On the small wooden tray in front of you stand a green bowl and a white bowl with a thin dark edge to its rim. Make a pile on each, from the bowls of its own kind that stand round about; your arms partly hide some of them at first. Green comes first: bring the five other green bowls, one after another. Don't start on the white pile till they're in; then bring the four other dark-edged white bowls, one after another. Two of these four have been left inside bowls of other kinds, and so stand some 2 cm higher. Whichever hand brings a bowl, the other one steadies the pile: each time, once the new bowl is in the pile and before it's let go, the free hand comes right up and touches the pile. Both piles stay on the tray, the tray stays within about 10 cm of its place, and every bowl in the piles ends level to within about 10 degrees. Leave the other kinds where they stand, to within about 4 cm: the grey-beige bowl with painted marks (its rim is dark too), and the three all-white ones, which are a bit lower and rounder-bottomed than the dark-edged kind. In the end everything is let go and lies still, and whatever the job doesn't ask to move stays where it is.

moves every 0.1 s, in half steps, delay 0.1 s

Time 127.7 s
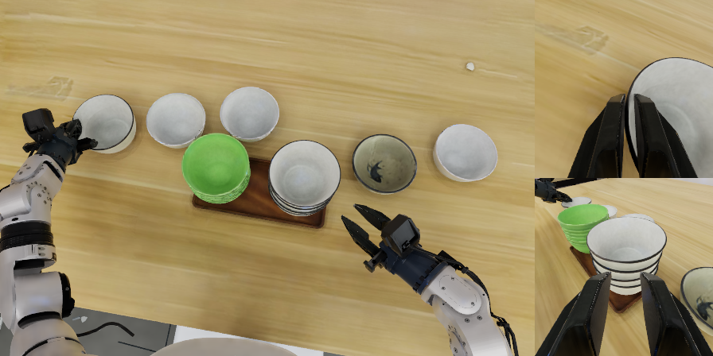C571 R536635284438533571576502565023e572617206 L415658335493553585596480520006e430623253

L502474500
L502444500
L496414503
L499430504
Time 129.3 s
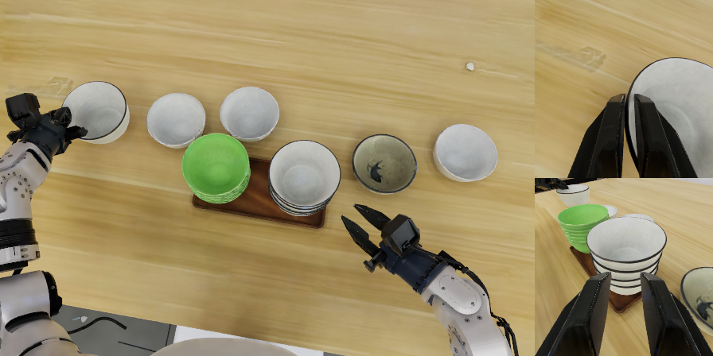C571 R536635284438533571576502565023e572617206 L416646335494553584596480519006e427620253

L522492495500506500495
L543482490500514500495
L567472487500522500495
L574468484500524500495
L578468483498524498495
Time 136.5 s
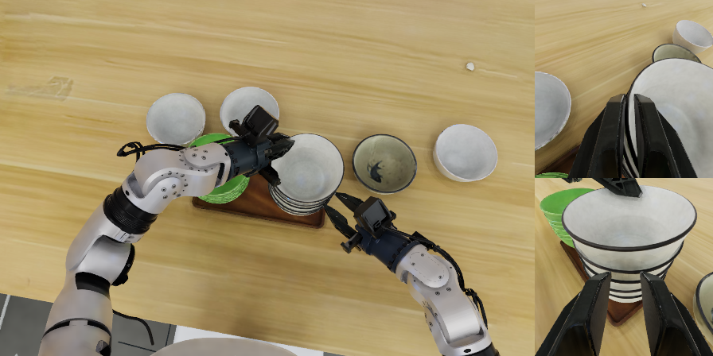C571 R530641291439539569576501566023e571621215 L515637315571552547564478427006e450621267

R494502501
R494500501
hold
hold
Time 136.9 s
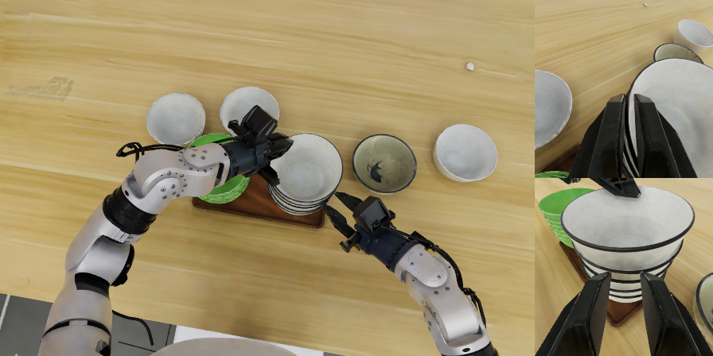C571 R530641291440539569576501565023e571621215 L515637315571552547565478427006e450621267

hold
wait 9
L502500498500500498519
L502500498500500498519
L500500500500498500514
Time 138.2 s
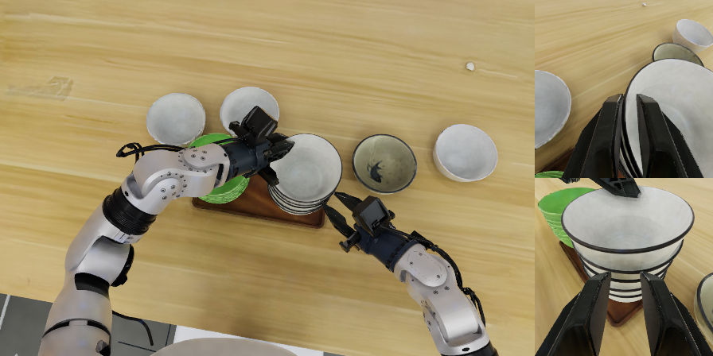C571 R529641291440539569576501565023e570621215 L516637314572551546563477426016e449621267

L493502509
L495502507
L497500505
L497500505
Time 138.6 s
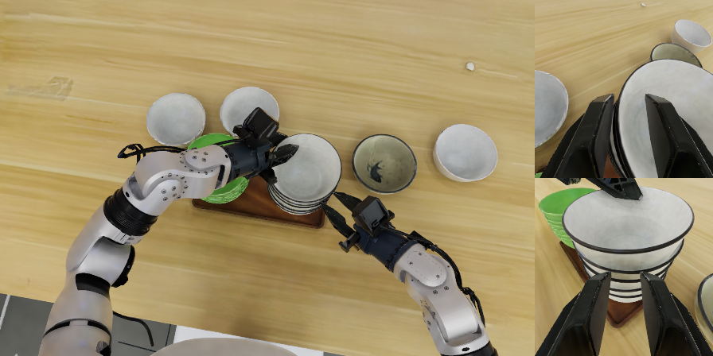C571 R529641291440539569576501565023e571621215 L516637314572551547564477427024e450621267

R516494486 L492480501
R532488471502504500500 L488460500502498500500
R547478473504514501500 L471452494508494499500
R546468482508520503500 L454454490512488498500
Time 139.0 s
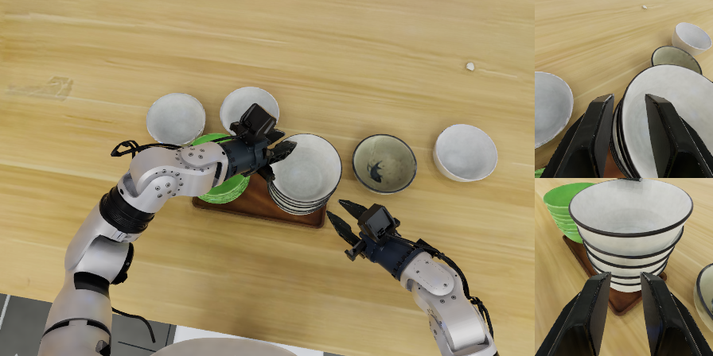C571 R532642287440540569576502565023e571620211 L514634314571551548565478428024e449621267

R540468496510524503540 L435470483516484498540
R537468507512528502540 L427480480518482498540
R534472511510530503540 L423486480520480499540
R536478509508530503529 L427484480522480499526
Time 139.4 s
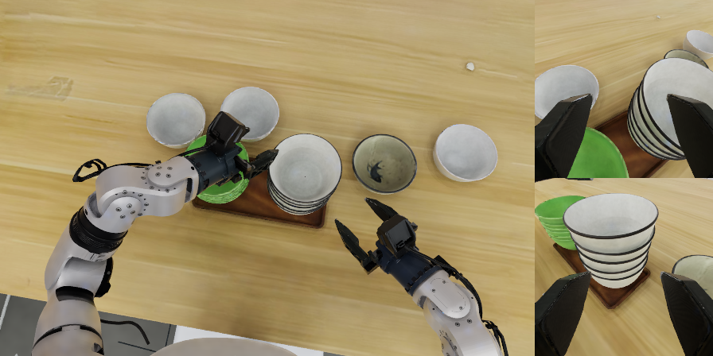C571 R538637286449535578584500555061e571618204 L502630312565547559573483433064e441624261

R536480509506530503517 L425484480524480499514
R535482507506530503506 L423484480524480497500
R527488504504524501500 L442482490520484497500
R527490504504524501500 L442482490520484497500
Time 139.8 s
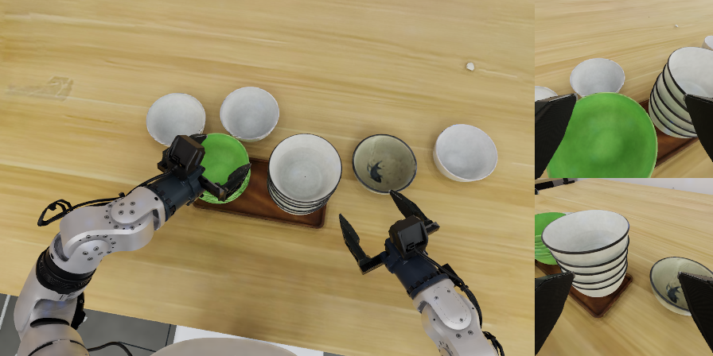C571 R542633287461530587591500541082e570619202 L489630308558540571580489441083e432627250

R529488506504526501500 L434486489520482499500
R533488504504528501500 L421490485520480501500
R527490502504522501500 L442482490520484499500
R525492503502520502500 L451482493518486500500
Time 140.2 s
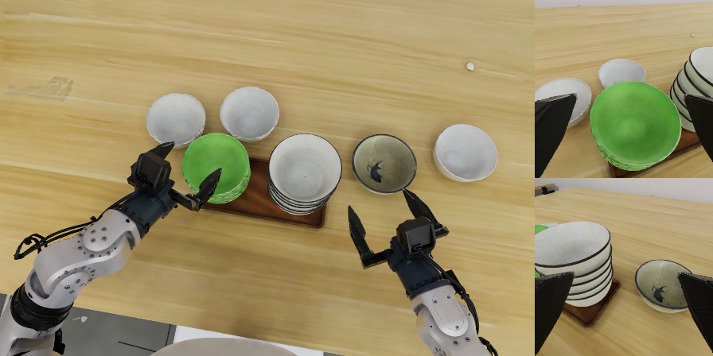C571 R546631288472527592596499529082e569620201 L479630305551534579585492448083e427628239

R523494503502518502500 L457488494516488502500
R520496501500516500500 L457492494512490502500
R518496500502514500500 L465492495512492502500
R516498500500512500500 L471494494508494503500
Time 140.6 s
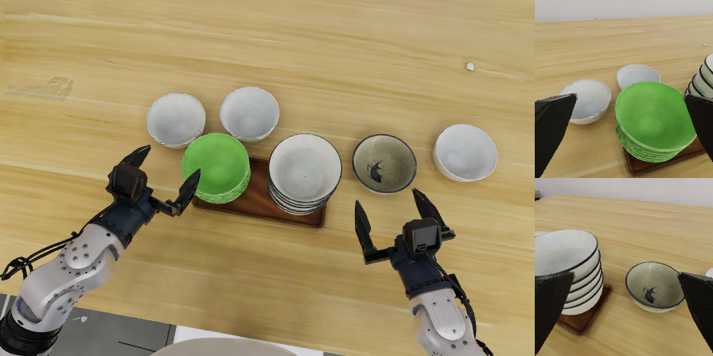C571 R549629289481524595598500519082e568621200 L470628304545526586589495455083e425628230

R514500500500510500500 L477496493506494503500
R514500500500510500500 L481498495506494501500
R512500500500508500500 L481500495506496501500
R512500500500508500500 L481502495504496501500e491486477
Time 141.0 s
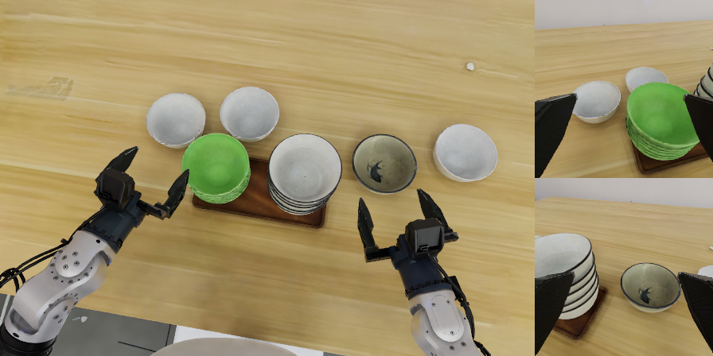C571 R550628289486523596599500515082e567622200 L466627303542523588591497458083e424627226

R512500500500508500500 L481502495504496501500e489484479
R510500499500506500500e504492497 L487504496
R508502499e506490497 L492504497
R506504499 L495506497
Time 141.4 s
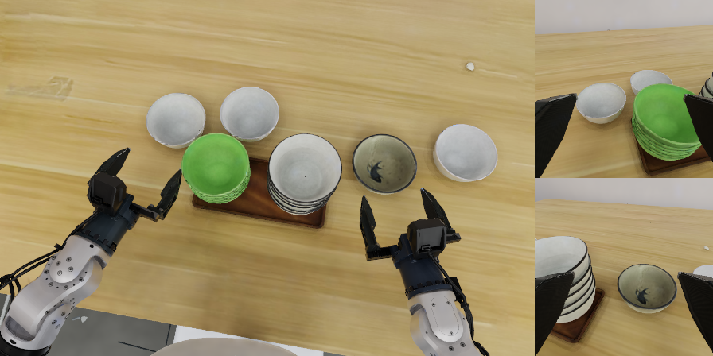C571 R551628289488522597599500512082e567622200 L464626303540520590591498460083e423626223

R506508499 L495508497
R508508499 L496508499
R506506497 L496508499
R504506497 L498506498
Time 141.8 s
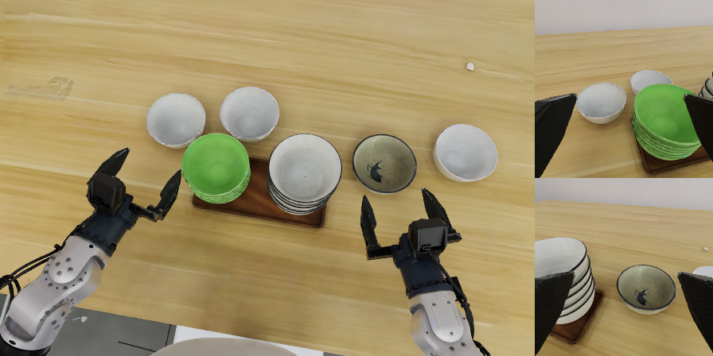C571 R551628289489522597599500512082e568621200 L464626302540520590592498460083e423625223

L500506498
hold
hold
hold
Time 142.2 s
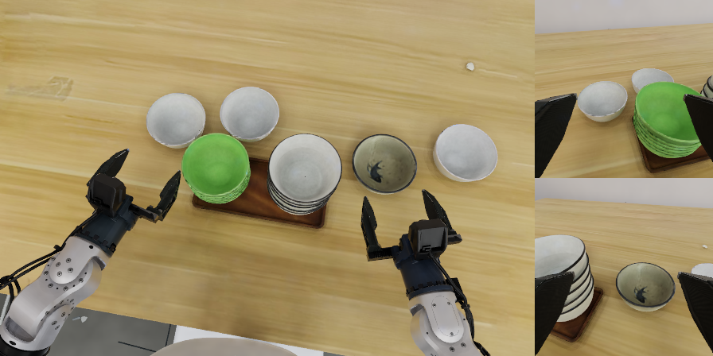C571 R552628289489523597599500511082e568621200 L463627302539521590592499460083e423625222

hold
hold
hold
hold
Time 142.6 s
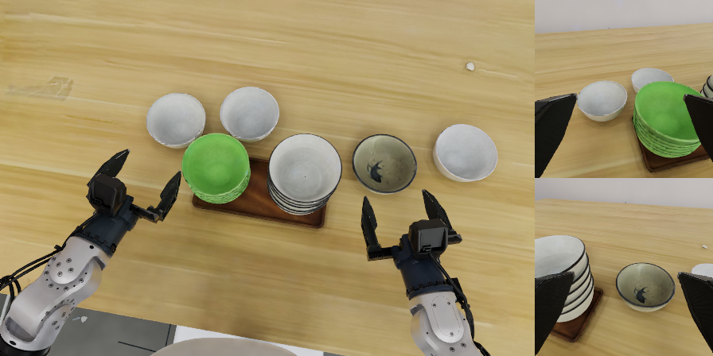C571 R552628289489522597599500511082e568621200 L464627302540521589592498460083e423625222

hold
hold
hold
hold
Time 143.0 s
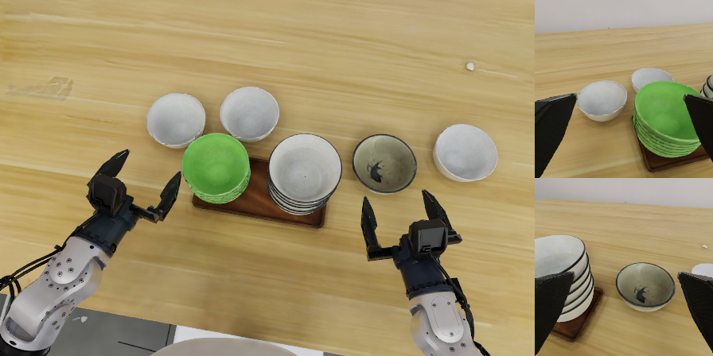C571 R551628289489523597599500511082e568621199 L464627302540521589592499460083e423625222

hold
hold
hold
hold
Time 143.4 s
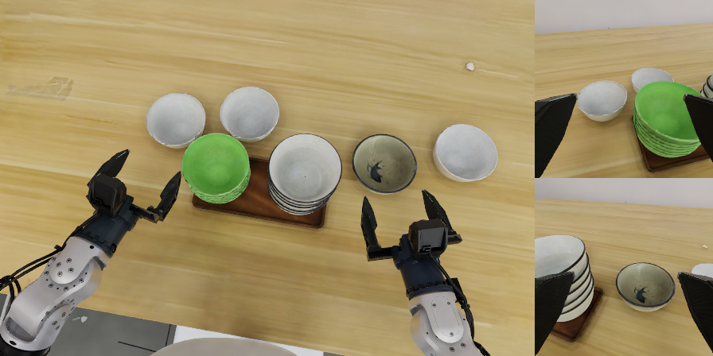C571 R551628289489523597599500511082e568621199 L464627302540521589592499460083e423625222

done
